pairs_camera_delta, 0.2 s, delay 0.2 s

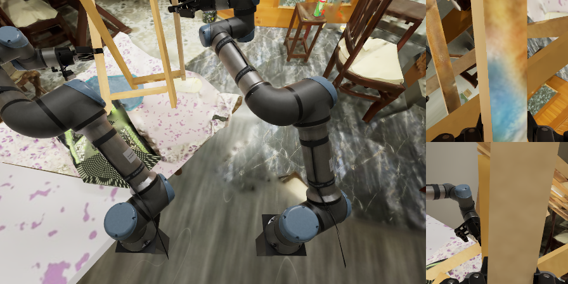R -155 -517 839, -98 3 19, 5 -93 37, 43. L -504 -403 1001, 91 -26 34, -37 -8 93, 45. Camera 1008, -1 -53 -85

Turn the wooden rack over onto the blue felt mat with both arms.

R: position x=-6 y=+4 z=+10 rotation rx=+6.9 ry=-3.5 rz=+0.4 grip=-40 | L: position x=-23 y=-21 z=-13 rotation rx=+6.8 ry=-5.9 rz=+1.9 grip=-40
